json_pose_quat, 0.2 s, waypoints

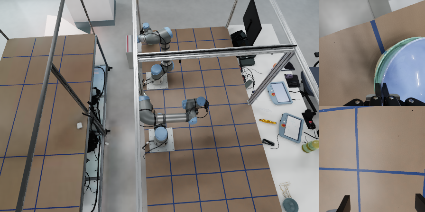R 344 -139 243, -1 26 -97, 0 -97 -26, 88. L -61 912 97, 7 19 -98, 33 92 21, 4. Camera -41 -992 2051, 2 45 -89, 100 -7 -1
{"right": {"position": [0.344, -0.139, 0.243], "rotation": [0.129, -0.992, -0.002, 0.004], "gripper": 0.088}, "left": {"position": [-0.061, 0.912, 0.097], "rotation": [0.017, 0.172, 0.980, 0.102], "gripper": 0.004}}

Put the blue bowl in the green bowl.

{"right": {"rotation": [0.129, -0.992, -0.002, 0.003]}, "left": {"position": [-0.061, 0.911, 0.094], "rotation": [0.018, 0.172, 0.980, 0.100], "gripper": 0.000}}
